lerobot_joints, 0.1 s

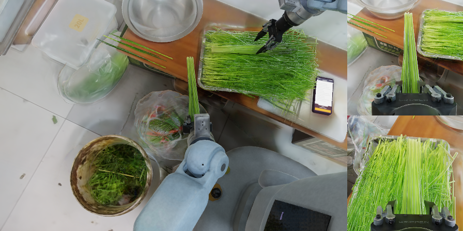R joints -147 21 83 88 46 -16 -42, 222 -588 117, 30 22 -93, 42 -90 -8, 59. L joints -14 -78 77 -107 -101 29 -45, 333 -211 164, 26 -51 -82, -89 -46 0, 31. Camera 311 8 1010, 10 -22 -97, -91 -42 0
{"right_j1.pos": -147.3, "right_j2.pos": 21.3, "right_j3.pos": 82.7, "right_j4.pos": 87.9, "right_j5.pos": 46.3, "right_j6.pos": -16.0, "right_j7.pos": -41.7, "right_grip.pos": 57, "left_j1.pos": -14.0, "left_j2.pos": -78.2, "left_j3.pos": 77.1, "left_j4.pos": -106.8, "left_j5.pos": -101.4, "left_j6.pos": 29.3, "left_j7.pos": -44.6, "left_grip.pos": 29}

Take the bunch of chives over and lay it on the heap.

{"right_j1.pos": -149.0, "right_j2.pos": 21.9, "right_j3.pos": 88.7, "right_j4.pos": 92.2, "right_j5.pos": 40.7, "right_j6.pos": -16.5, "right_j7.pos": -45.1, "right_grip.pos": 58, "left_j1.pos": -14.0, "left_j2.pos": -78.2, "left_j3.pos": 77.1, "left_j4.pos": -106.8, "left_j5.pos": -101.4, "left_j6.pos": 29.3, "left_j7.pos": -44.6, "left_grip.pos": 20}
